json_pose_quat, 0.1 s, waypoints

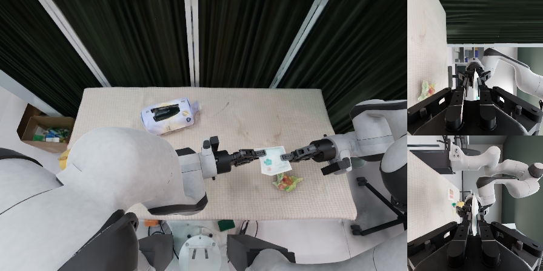R 358 -279 193, -20 98 1, 1 -1 100, 8. L 370 -195 186, 20 -98 0, 0 0 100, 18. Camera 170 -2 831, 39 -1 -92, 1 -100 1
{"right": {"position": [0.358, -0.279, 0.193], "rotation": [0.076, 0.070, -0.700, -0.707], "gripper": 0.008}, "left": {"position": [0.370, -0.195, 0.186], "rotation": [0.703, 0.704, 0.072, 0.070], "gripper": 0.018}}

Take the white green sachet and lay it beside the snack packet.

{"right": {"position": [0.358, -0.280, 0.191], "rotation": [0.075, 0.072, -0.701, -0.706], "gripper": 0.000}, "left": {"position": [0.365, -0.170, 0.184], "rotation": [0.697, 0.710, 0.073, 0.068], "gripper": 0.045}}
